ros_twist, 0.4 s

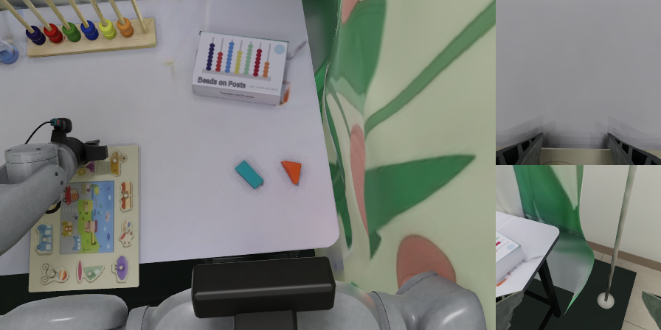R 350 -387 315, 73 34 -59, 40 -91 -2, 78. L 346 343 12, 42 0 -91, -1 -100 0, 45. Camera 87 12 996, 20 -1 -98, -6 -100 0

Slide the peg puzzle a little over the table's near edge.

right_twist: {linear: {x: 0.000, y: 0.000, z: 0.000}, angular: {x: 0.00, y: 0.00, z: 0.00}}
right_gripper: {position: 0.078}
left_twist: {linear: {x: 0.011, y: 0.002, z: 0.025}, angular: {x: 0.00, y: -0.03, z: 0.02}}
left_gripper: {position: 0.045}
